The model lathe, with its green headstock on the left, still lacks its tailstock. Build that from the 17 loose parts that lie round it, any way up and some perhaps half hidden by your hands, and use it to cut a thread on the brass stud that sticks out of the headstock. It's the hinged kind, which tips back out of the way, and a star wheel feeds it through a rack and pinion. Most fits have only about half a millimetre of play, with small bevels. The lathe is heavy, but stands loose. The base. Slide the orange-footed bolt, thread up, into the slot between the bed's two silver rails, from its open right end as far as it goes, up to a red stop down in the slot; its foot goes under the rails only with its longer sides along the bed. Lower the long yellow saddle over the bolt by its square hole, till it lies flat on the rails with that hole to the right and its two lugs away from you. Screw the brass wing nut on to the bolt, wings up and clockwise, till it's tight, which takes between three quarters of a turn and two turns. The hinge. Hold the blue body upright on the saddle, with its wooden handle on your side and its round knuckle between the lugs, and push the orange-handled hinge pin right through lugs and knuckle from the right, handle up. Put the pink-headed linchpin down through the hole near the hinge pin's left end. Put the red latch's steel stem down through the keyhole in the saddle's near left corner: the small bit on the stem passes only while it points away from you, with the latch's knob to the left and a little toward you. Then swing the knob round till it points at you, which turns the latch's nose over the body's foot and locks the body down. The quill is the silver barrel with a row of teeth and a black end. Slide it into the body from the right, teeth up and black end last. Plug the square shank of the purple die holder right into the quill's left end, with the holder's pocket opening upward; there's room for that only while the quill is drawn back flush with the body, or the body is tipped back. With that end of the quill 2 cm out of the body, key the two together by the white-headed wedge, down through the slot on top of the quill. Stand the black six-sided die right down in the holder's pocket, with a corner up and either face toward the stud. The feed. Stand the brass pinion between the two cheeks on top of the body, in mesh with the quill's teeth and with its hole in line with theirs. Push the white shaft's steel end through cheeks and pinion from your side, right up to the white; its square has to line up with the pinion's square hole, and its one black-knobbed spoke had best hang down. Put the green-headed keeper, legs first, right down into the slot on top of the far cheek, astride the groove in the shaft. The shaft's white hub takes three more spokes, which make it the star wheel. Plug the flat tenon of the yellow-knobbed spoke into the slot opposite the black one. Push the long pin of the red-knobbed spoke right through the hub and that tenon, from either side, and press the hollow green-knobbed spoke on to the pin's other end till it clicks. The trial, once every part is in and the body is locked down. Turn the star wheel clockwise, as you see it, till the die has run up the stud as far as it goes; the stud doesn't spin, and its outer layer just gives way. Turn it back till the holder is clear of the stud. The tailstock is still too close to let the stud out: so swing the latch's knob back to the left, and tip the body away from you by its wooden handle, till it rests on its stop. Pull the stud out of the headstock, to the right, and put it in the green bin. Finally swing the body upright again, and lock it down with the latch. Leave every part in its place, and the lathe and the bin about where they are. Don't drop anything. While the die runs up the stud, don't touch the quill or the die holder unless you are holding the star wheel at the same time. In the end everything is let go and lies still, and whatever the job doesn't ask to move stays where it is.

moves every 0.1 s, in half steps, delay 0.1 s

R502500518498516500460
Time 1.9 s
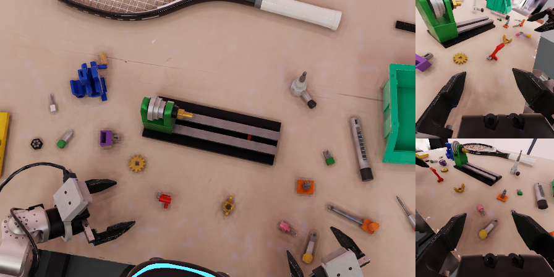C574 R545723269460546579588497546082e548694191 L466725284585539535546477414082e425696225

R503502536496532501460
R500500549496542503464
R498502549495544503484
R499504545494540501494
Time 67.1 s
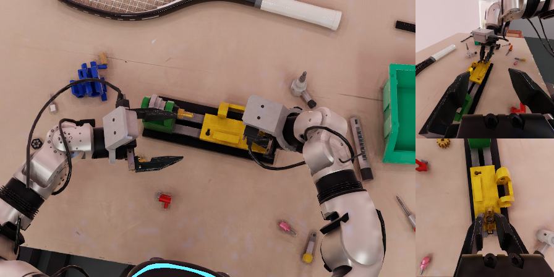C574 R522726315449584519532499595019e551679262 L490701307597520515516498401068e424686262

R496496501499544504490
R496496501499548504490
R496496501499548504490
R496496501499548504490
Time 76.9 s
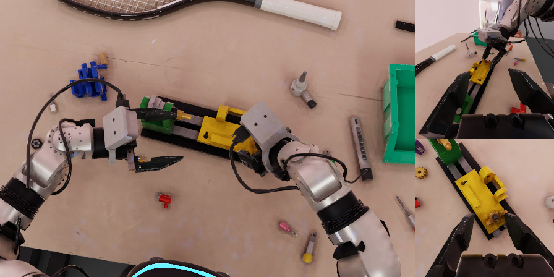C574 R521725312459582541573502568053e557681257 L490701307597520515516498401068e424686262

R513492512506458501500
R515492511506460501500
R515492513508460500500
R515492513508460500500
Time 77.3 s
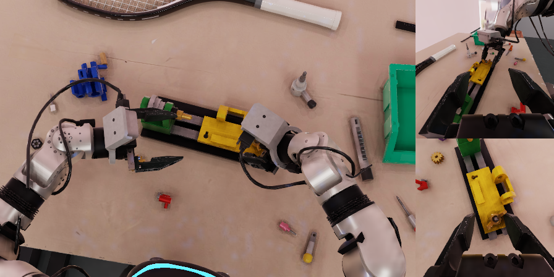C574 R521726311447580527549502587050e557678258 L490701307597520515516498401068e424686262

R513494514508458500500
R513494512506474501500
R515492511504492499500
R514492509502502500460
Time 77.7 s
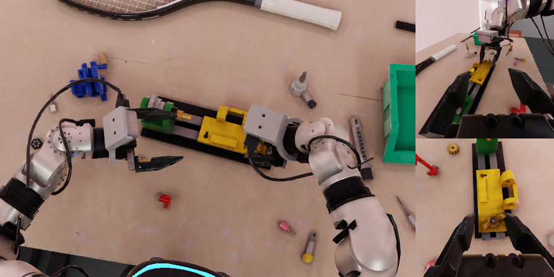C574 R521726312442579518530500595050e555678260 L490701307597520515516498401068e424686262

R513492512502506500460
R509492506500504500464
R509494504498504500468
R507494503498504500468
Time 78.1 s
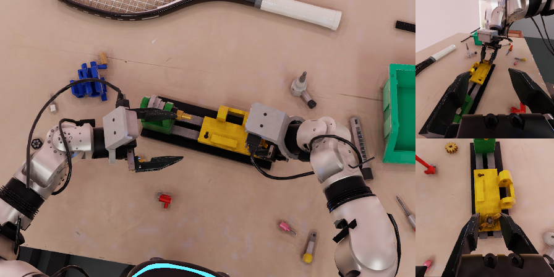C574 R521726313443579520531499595033e555678261 L490701307597520515516498401068e424686262

R507494503500502502468
R503496504
R503496504
R503496504
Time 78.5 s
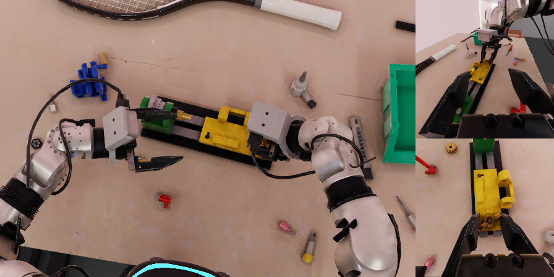C574 R522726313442579519532500595033e555677261 L490701307597520515516498401068e424686262

R501496504
R501496504
R501498504
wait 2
R500500502500502500520
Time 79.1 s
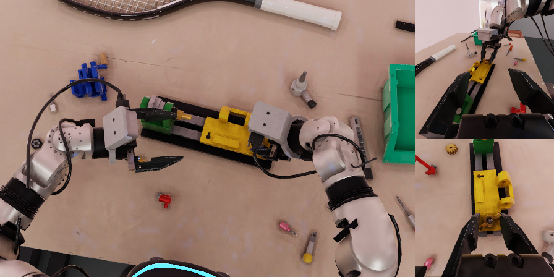C574 R522725313442579519532500595033e555677260 L490701307597520515516498401068e424686262

R500500502500500500520
R500500500500500500518
hold
R496500499
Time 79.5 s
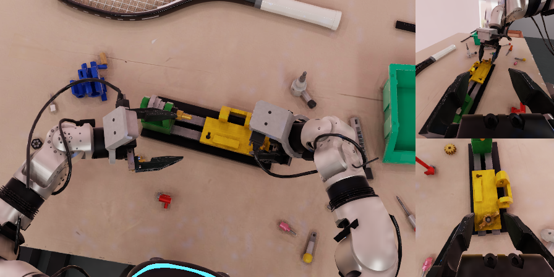C574 R523725313442579520532500595052e555677260 L490701307597520515516498401068e424686262

hold
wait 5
R502500500500514498500
R506498501500528498500
R508498498498540500500
